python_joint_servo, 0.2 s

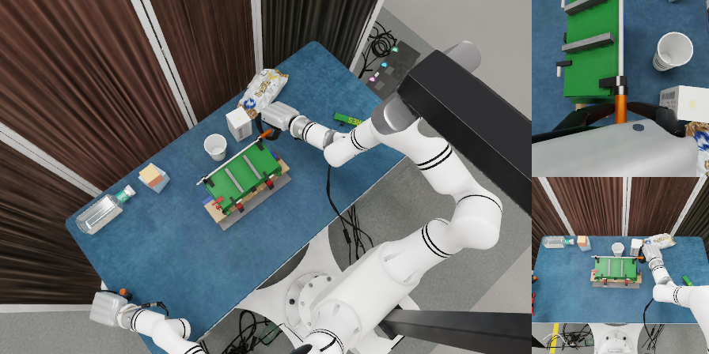R joints 102 -74 -20 -95 9 45 2, 521 -104 185, 0 49 -87, 100 -1 -1, 13, tips -9 82 127, -8 119 133, -15 88 81, -33 87 76, -52 92 73. L joints -10 -106 -80 -64 -161 -31 -88, 446 526 32, 25 -25 -94, 71 71 0, 29, tips -7 72 138, -6 124 144, 6 89 89, 23 90 84, 42 97 82. Camera 139 207 1201, 26 -21 -94, -64 -77 0
right.servo_j([1.788, -1.292, -0.341, -1.649, 0.150, 0.793, 0.041])
right.gripper.move(0.013)
right.move_thumb(-0.009, 0.082, 0.127)
right.move_index(-0.008, 0.119, 0.133)
right.move_middle(-0.015, 0.088, 0.081)
right.move_ring(-0.033, 0.087, 0.076)
right.move_little(-0.052, 0.092, 0.073)
left.servo_j([-0.177, -1.842, -1.396, -1.112, -2.812, -0.536, -1.538])
left.gripper.move(0.029)
left.move_thumb(-0.007, 0.072, 0.138)
left.move_index(-0.006, 0.124, 0.144)
left.move_middle(0.006, 0.089, 0.089)
left.move_ring(0.023, 0.090, 0.084)
left.move_little(0.042, 0.097, 0.082)

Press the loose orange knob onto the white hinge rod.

right.gripper.move(0.000)
right.move_thumb(-0.009, 0.081, 0.127)
left.servo_j([-0.180, -1.845, -1.397, -1.103, -2.806, -0.531, -1.539])
left.gripper.move(0.036)
left.move_thumb(-0.007, 0.073, 0.137)
left.move_index(-0.006, 0.123, 0.144)
